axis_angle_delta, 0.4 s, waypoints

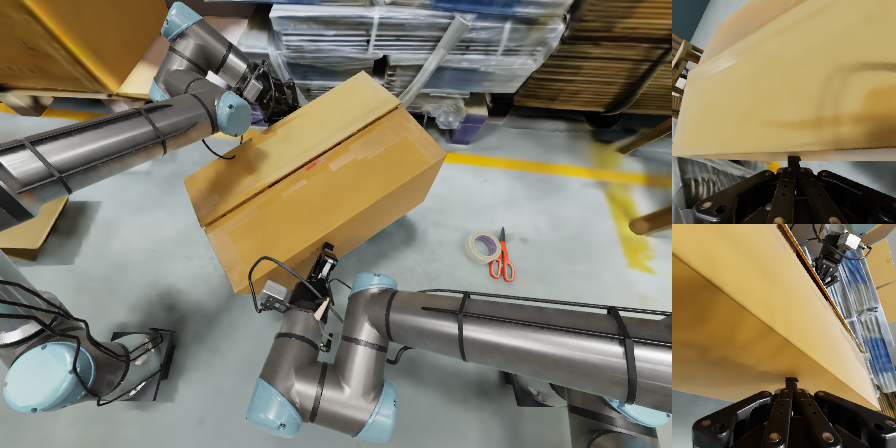R 253 17 326, 89 -20 -41, 29 -43 85, 0. L 619 99 353, -3 -68 -73, -43 67 -61, 0. Camera 74 -8 854, 41 1 -91, 1 -100 -1

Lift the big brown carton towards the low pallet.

right position: 0.1 0.3 0.7; rotation: 0.04 -0.75 0.66 0.6; gripper: 0.0
left position: -0.5 0.4 0.6; rotation: -0.75 0.05 0.66 0.6
